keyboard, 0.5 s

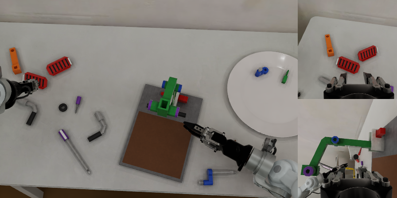R 112 977 364, -86 4 51, 10 99 8, 35. L -367 987 506, 6 83 56, 99 -12 7, 43. Camera 1092, 0 91 42, 100 0 0

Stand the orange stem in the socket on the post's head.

R> d22 r19 s15 i9 q1 l11 L> a51 f23 w40 k7 q12 j4
